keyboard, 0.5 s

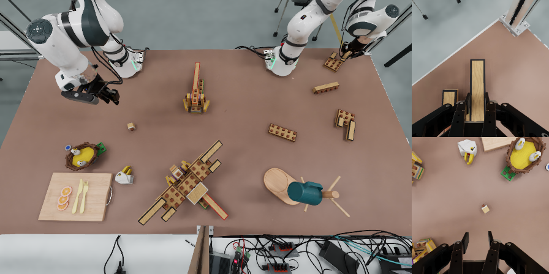R -442 659 415, 0 100 0, -98 0 21, 43. L 927 888 897, 16 96 20, 78 0 -63, 31. Camera 939, -2 94 34, 100 2 0

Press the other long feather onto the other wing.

R> x1 L> x31
